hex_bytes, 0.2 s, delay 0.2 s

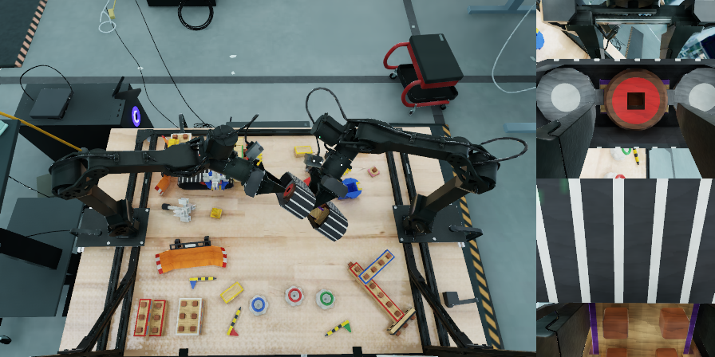R 116 776 307, -54 51 -66, -8 75 65, 63. L 30 742 336, 91 33 -25, 9 -75 -66, 57. Camera 1016, 0 90 43, 100 0 0

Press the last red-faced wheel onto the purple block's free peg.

800800800800800800B958098058188008008004B5
